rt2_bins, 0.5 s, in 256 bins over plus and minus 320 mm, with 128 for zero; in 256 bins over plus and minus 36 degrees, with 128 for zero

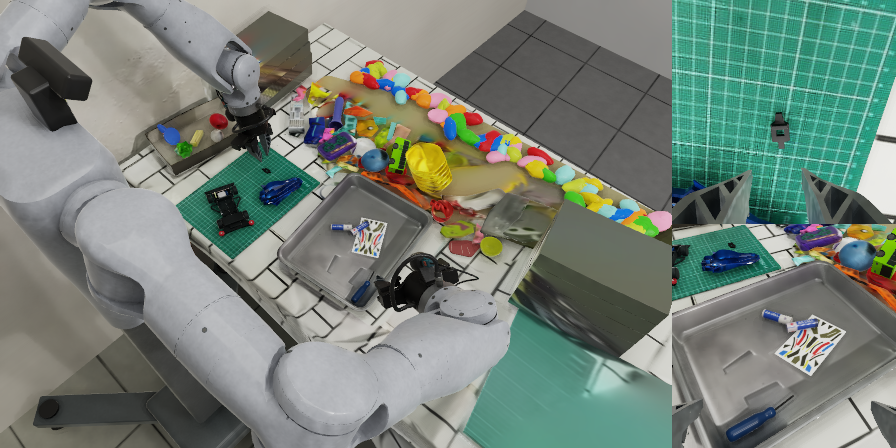R 357 -353 188, 34 72 -60, 91 -43 -1, 78. L 442 128 62, 2 -19 -98, 98 19 -1, 24. Camera -79 -604 1050, 41 39 -82, 69 -73 0

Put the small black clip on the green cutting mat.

0 128 128 128 128 128 128 0 128 130 147 128 128 128 178
